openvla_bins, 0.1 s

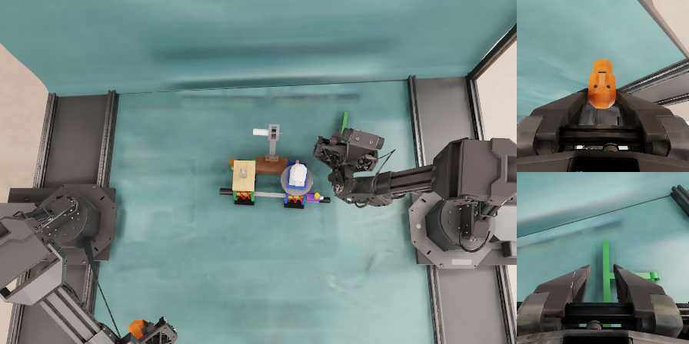R 222 -99 1043, 11 -71 69, 97 23 8, 29. L -259 352 885, -32 -12 94, -75 63 -18, 34. Camera 1039, -1 -28 -96

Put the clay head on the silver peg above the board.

128 128 128 128 128 128 101 139 115 126 125 131 131 111
